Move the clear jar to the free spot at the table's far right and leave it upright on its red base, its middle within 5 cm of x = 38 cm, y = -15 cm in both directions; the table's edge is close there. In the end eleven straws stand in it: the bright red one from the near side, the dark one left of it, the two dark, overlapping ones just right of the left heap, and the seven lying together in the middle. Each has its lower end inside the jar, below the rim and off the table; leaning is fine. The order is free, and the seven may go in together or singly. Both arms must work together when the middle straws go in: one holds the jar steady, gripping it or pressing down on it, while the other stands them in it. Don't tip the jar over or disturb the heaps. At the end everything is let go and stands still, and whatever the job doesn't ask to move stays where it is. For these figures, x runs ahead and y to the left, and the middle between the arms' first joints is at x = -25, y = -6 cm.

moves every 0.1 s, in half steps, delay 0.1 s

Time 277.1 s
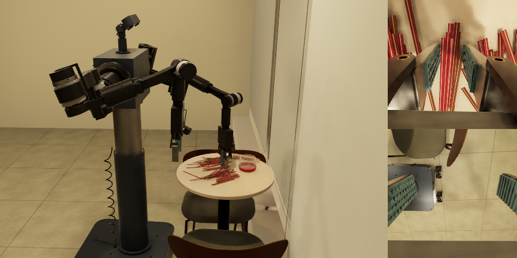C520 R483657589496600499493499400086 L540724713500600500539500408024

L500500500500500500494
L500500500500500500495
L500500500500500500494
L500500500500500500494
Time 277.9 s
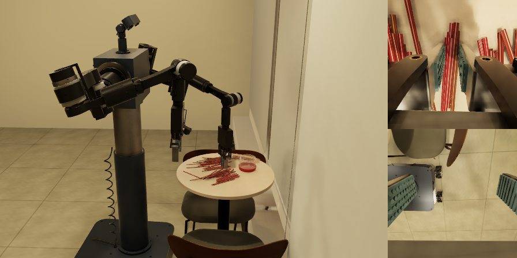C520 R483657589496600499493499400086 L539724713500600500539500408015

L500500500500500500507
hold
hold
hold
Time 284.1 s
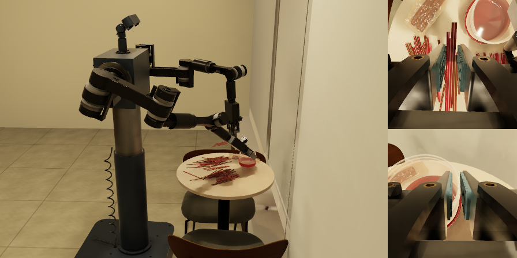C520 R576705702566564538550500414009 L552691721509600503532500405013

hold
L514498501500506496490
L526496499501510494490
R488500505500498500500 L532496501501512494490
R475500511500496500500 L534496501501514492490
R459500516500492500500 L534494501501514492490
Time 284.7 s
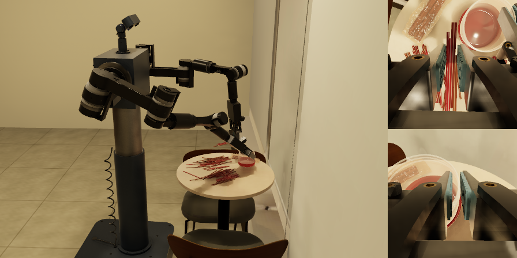C520 R574705703566564539552500414009 L557691721513599502523499403013

R446500521500490500500 L534494499501514492490
R438502522498490500500 L536496498503512492490
R436502524498490500500 L534498501503512494490
R440500524500490500500 L520510500501510494490
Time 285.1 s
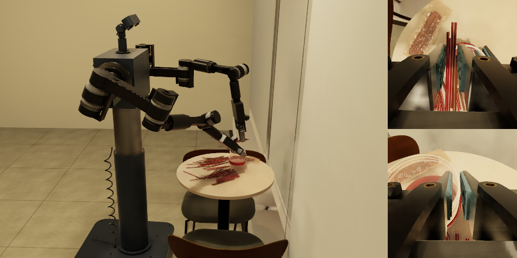C520 R561705709562565544558499419009 L565690721519598502513500401013

R442500522500490500500 L510524499501504494490
R457502516500492500500 L500518500501502488490
R471502513500494500500 L492508499502500482490
R484500506 L490506503502500480490
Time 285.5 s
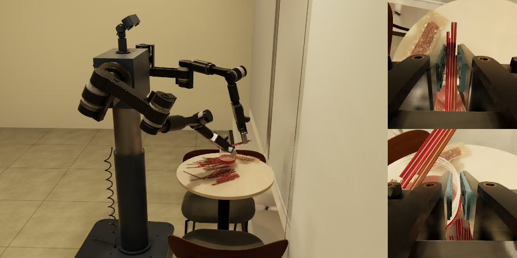C520 R551706712560565548563499422009 L565693720529596503511500401013

R496500500 L490504501502502478490
L488500501504502476490
L486498501504502476490
L486498499503502474490
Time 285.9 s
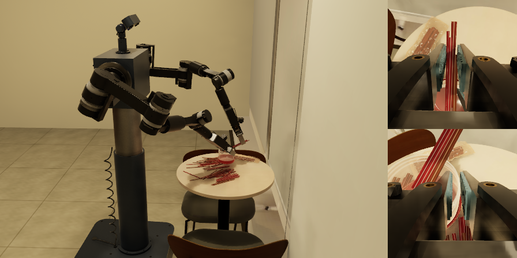C520 R551705713559565548563500422009 L563693720545589504511499401013

L486498499503500474490
L484496500504500476490
L482494498504502476490
L482492498505502473490
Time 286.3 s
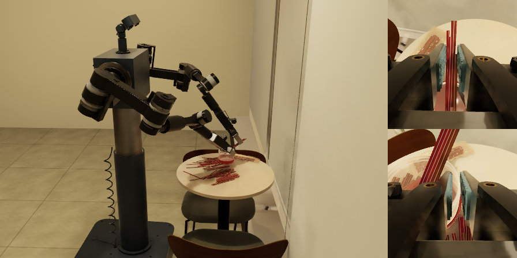C520 R551705713559565548563499422009 L559692720562578506511499401013

L482492498503500474490
L484494498502500480490
L488494499503502486490
L494498499501500494517
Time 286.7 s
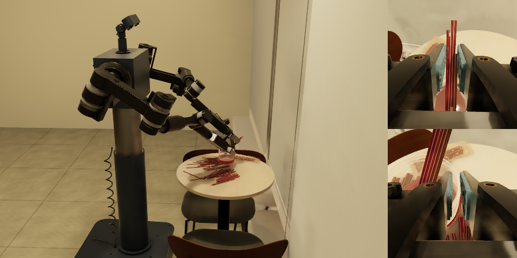C520 R551705713559565548563499423009 L556690720574567507510500401013

L498500500500500500517
L500500500500500500515
L500500500500500500505
hold
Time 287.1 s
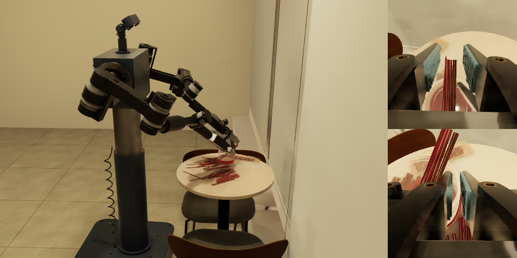C520 R551705713559565548563499423009 L556690720574567508511500401028

hold
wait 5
L486480497
L474460497
R513500489500504500500 L468468503493496515500
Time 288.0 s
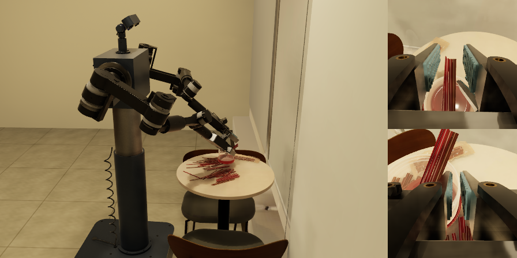C520 R551705713559565548563499423009 L553686719574567508510500401028

R528500479500506500500 L467484509487490527500
R548498461500510500500 L478508516485486536496
R565498447500514500500 L488530519484484540500
R568498437500516500500 L492536519484482540494
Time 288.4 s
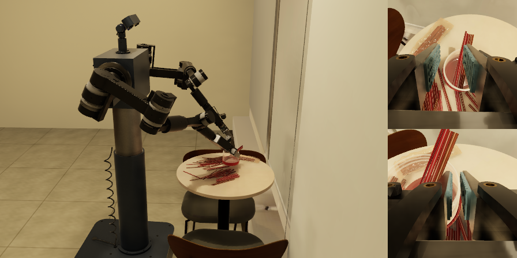C520 R560706705563565543557499418009 L547688722553584506521493402024

R563498431500518500500 L490538519486482542500
R555498422500518500500 L490538519488480541500
R546498415500518500500 L490536519490480541500
R533500408500518500500 L494548517490480541495
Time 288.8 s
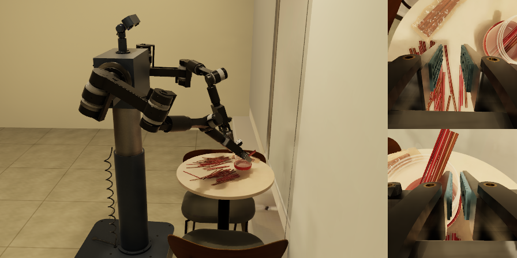C520 R572706688568565534546500411009 L545696727524597503536494407022

R521502405500518500500 L495558515492480541495
R513502404500518500500 L507580509495486529495
R510502402500518500500 L518600502498490516500
R508514417500516500500 L516584498499496508500
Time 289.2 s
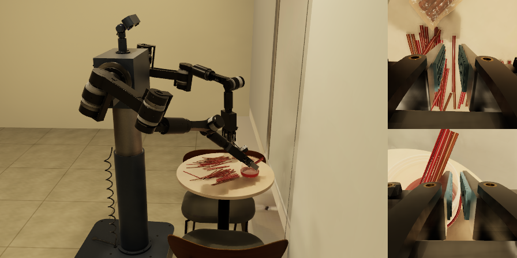C520 R575706668572565525533500406009 L548713730502600500547500412016

R505528433500512498500 L512560495
R503534466 L506530497
R499532490 L500508498
R498518498
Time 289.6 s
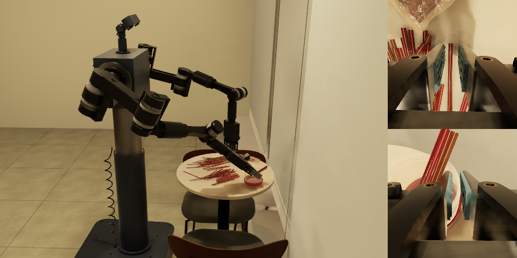C520 R576712659574564521528499404009 L548721729500600499547500412016

R500504502
hold
hold
hold
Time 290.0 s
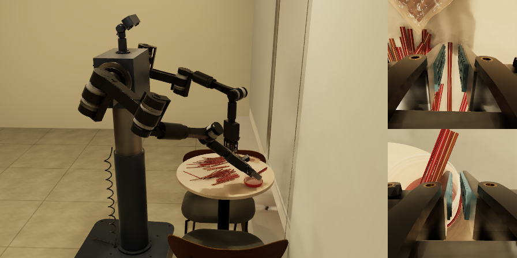C520 R577712659574564521528500404009 L548721728500600499547500412016

L502510502
L502522500500498500500
L500518500
L500508500
L500504500
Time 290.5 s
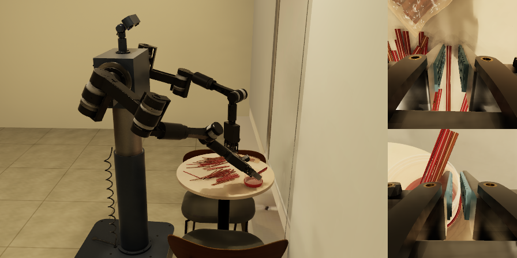C520 R577712659574564521528499404009 L549724729500600499548499412016

L500504500
hold
hold
hold
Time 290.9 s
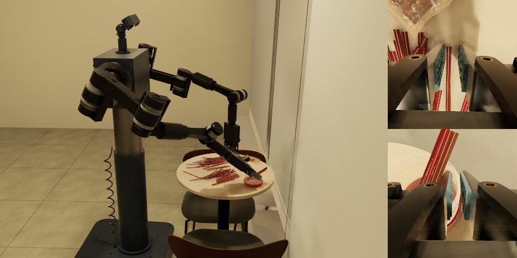C520 R577712659574564521528499404009 L549724729500600499548499412016

hold
L500500500500500500495
L500500500500500500495
hold
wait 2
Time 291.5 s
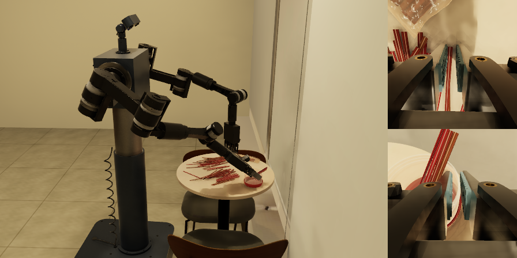C520 R577712659574564521528499404009 L549724729500600499548499412010

hold
L500500500500500500495
L500500500500500500495
L500500500500500500495
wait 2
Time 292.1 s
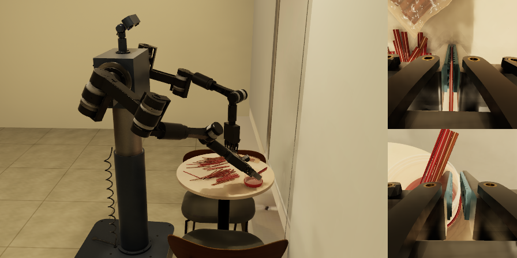C520 R577712659574564521528499404009 L549725729500600499548499412003

hold
L500486500500500500506
L500472500
L500466500
L500464500
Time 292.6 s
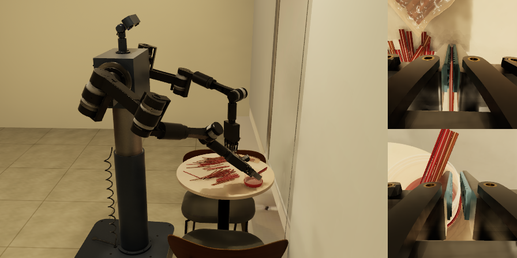C520 R577712659574564521528499404009 L549720729500600500547500412003

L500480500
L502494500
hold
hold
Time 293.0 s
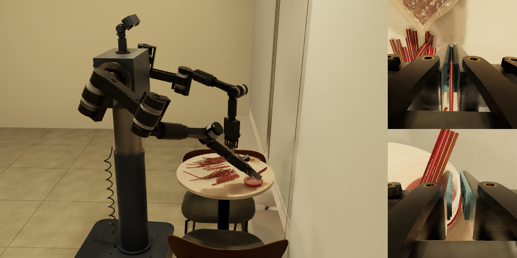C520 R577712659574564521528500404009 L549718729500600500548500412003

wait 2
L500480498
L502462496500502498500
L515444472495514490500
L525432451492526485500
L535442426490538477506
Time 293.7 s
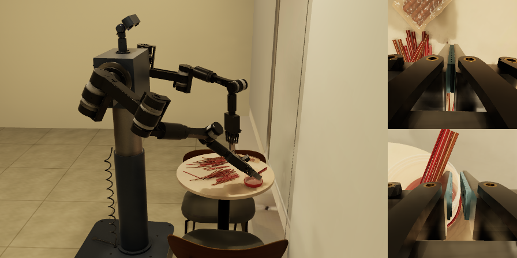C520 R577712659574564521528500404009 L552706723506600497538495408000

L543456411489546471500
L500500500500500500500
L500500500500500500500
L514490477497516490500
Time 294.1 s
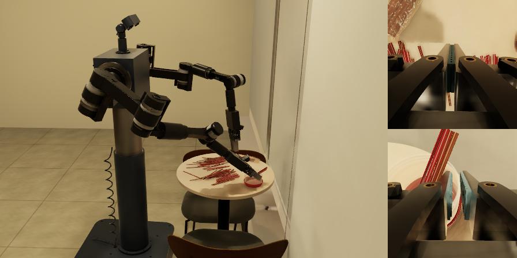C520 R577712659574564521528500404009 L556703716515599492522488403000

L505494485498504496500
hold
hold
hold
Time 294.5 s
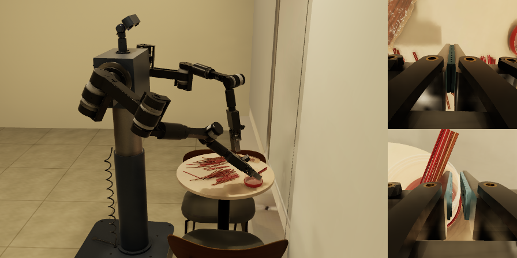C520 R577712659574564521528500404009 L556701713516598490520486403000

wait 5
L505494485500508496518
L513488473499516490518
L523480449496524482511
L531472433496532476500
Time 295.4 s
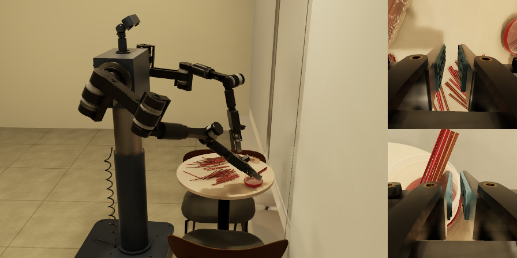C520 R577712659574564521528500404009 L559699707522597486508484402016

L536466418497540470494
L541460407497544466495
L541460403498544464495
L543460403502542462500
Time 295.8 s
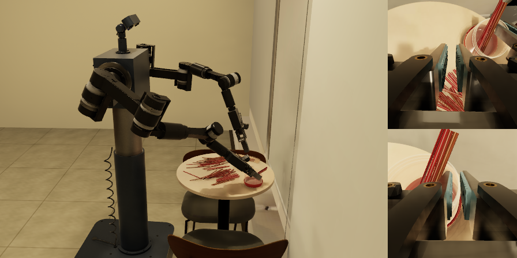C520 R577712659574564521528500404009 L568691688539588474471485405009

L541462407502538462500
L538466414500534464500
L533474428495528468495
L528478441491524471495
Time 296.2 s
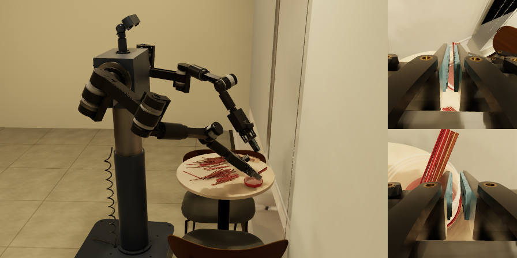C520 R577712659574564521528500404009 L577683669554575461445497417000

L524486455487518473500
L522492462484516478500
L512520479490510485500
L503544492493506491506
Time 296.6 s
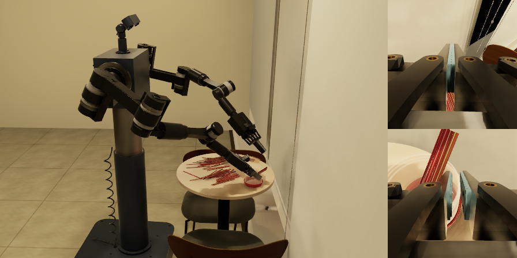C520 R577712659574564521528500404009 L581682661560561448435499424000

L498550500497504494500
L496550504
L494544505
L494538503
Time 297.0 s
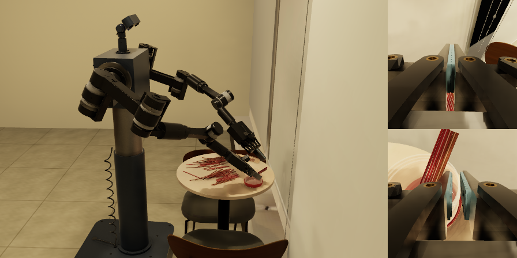C520 R577712659574564521528500404009 L581693661561559447434500425000

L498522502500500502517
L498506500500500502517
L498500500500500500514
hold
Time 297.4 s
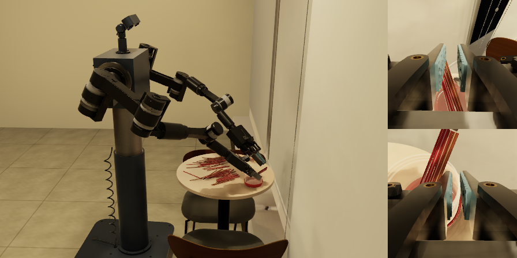C520 R577712659574564521528500404009 L580696662560559447434500425016

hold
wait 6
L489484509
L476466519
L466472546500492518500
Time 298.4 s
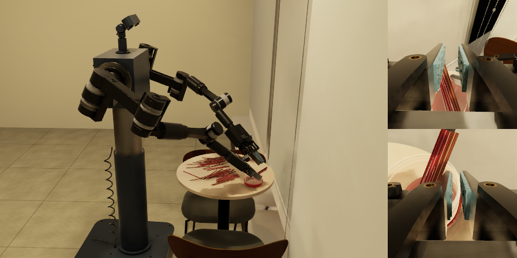C520 R577712659574564521528500404009 L577692663560559446434499425016

L461484572499482534500
L466506582502472542500
L468524580503468548500
L468530578503466548500
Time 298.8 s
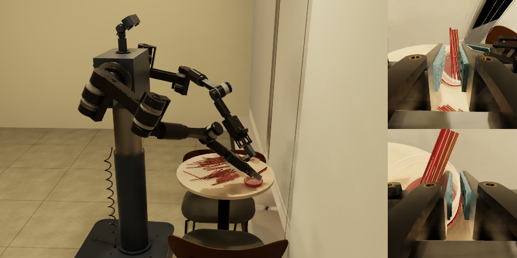C520 R577712659574564521528500404009 L569694680548577458452482414016

L468530578505464546500
L466528578508462543500
L468528578510460541500
L468530578514458539500
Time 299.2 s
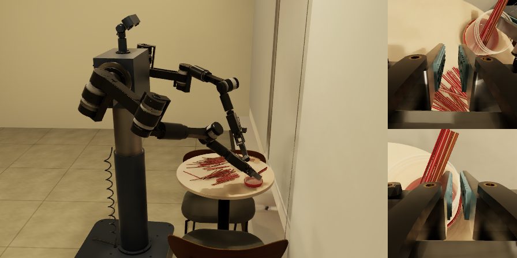C520 R577712659574564521528500404009 L562700698529592475488477403016

L465530576516458539500
L465536576516458535500
L464542578517456532500
L464554578515458525500
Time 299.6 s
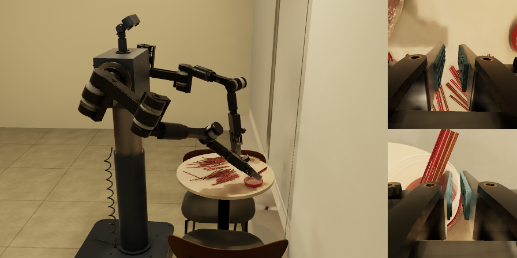C520 R577712659574564521528500404009 L555708716509599493526491404016

L461566576512460519500
L474560557509472511500
L483546536504484504500
L492524517500494500500
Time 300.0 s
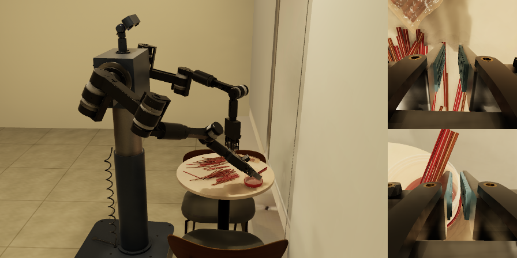C520 R577712659574564521528500404009 L549720727500600500547500412016

L499506506
hold
hold
hold
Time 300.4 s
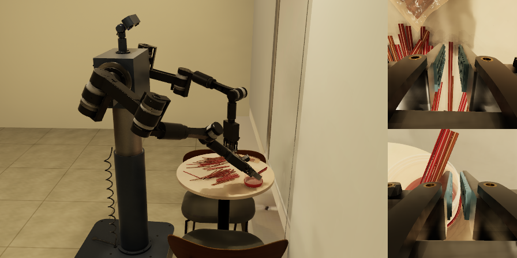C520 R577712659574564521528500404009 L548721728500600500547500412016

L500512498
L500522498500498500500
L500518498
L500510498
L500504500
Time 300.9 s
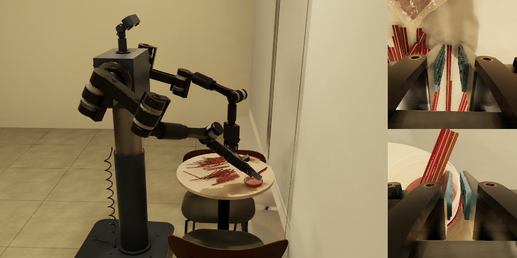C520 R577712659574564521528500404009 L549724727500600500549500413016

L500502500
hold
hold
hold
hold
L498502500
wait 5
L500502500500498500495
L500502500500498500495
L500500498500500500493
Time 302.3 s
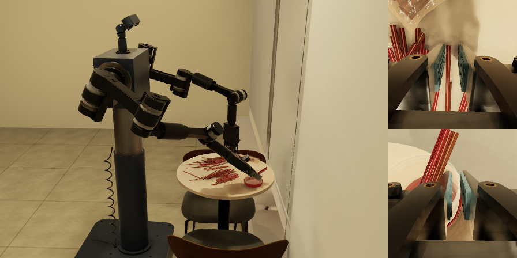C520 R577712659574564521528500404009 L549724727500600499549499413011

L500500500500500502495
L498502500500500502495
hold
hold
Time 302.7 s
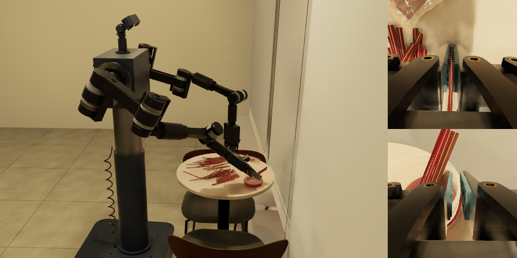C520 R577712659574564521528500404009 L549725727500600499549500413003

hold
L500486502
L500472500
L500466500
L500464500
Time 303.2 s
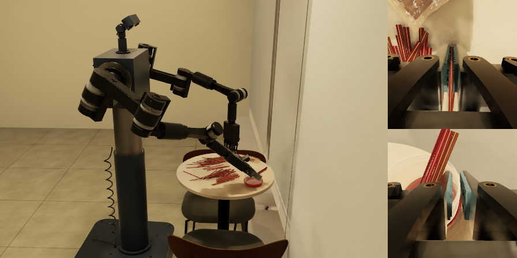C520 R577712659574564521528500404009 L548721728500600500548501413003

L502478500
L502494500
hold
hold
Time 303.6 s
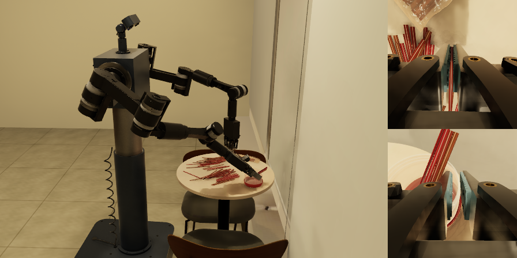C520 R577712659574564521528500404009 L548718728500600500548501413003

L500480498
L502460496500502500500
L513444473495516492500
L525432451490526485500
L535442430490536477500
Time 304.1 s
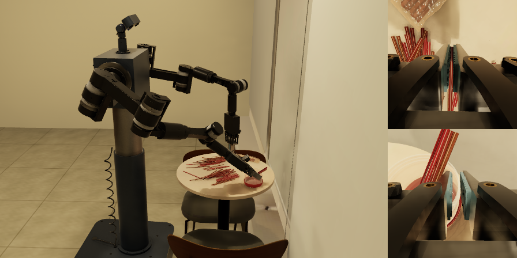C520 R577712659574564521528500404009 L551707722505600497539495408003

L544456413489546471500
L545462407491548469500
L545462409493546467500
L543460407495546466500
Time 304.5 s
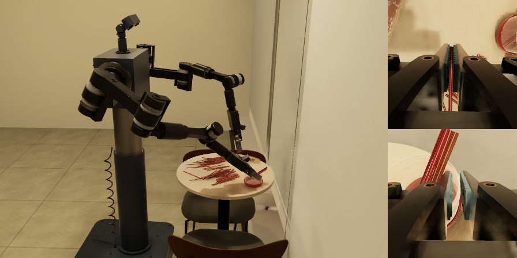C520 R577712659574564521528500404009 L560698703525596484501483401003

L543460409497544466500
L543460407498542464500
L543462407502542462500
L541464411502538462500
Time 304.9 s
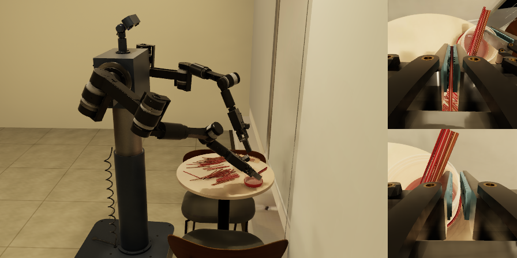C520 R577712659574564521528500404009 L570689683543586472464488408003

L538466418500536462500
L533474430497530466500
L530480441491524471500
L527486453487520473500
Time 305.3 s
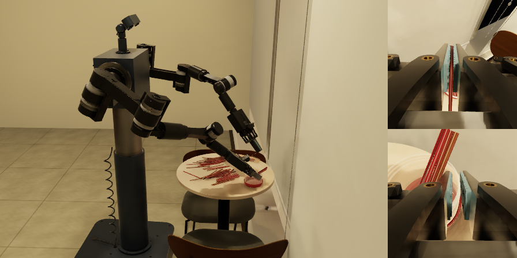C520 R577712659574564521528500404009 L578682666556571457441498419003

L524492463485516475500
L514520479490510483500
L503546490493506491500
L498550498
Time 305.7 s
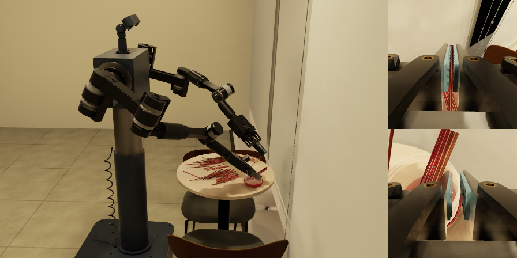C520 R577712659574564521528500404009 L581685660561559446434500425003

L497548506
L497544506
L496540504
L498522502500498500517
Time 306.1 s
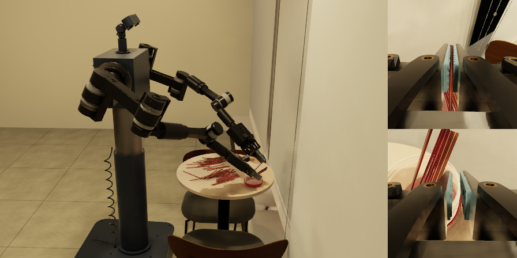C520 R577712659574564521528500404009 L581695662561559446434500425003

L500506500500500500517
L500502500502500500513
hold
hold
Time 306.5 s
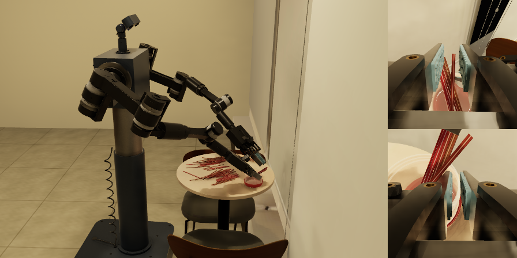C520 R577712659574564521528500404009 L580696662561559447434500424018

hold
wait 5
L489482509
L480466518
L468474541502492516500
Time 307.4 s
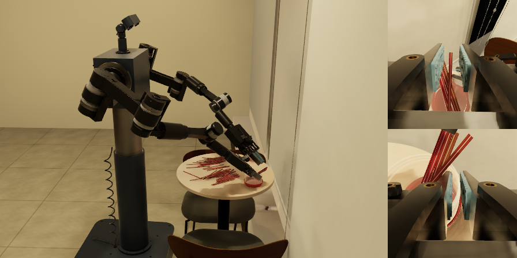C520 R577712659574564521528500404009 L577693663561559447434499424018

L454484561501484532500
L454504565502476540500
L460524564505472546500
L458528560507470546500
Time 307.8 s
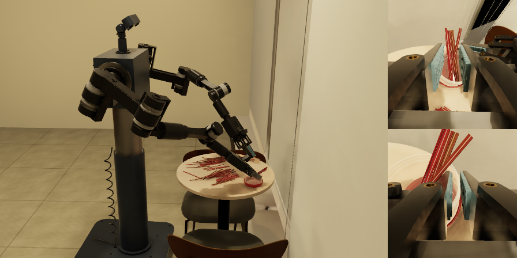C520 R577712659574564521528500404009 L568694677549577458450484415018

L456530561507466546500
L456530559508466543500
L458528560512466541500
L456528559514464539500
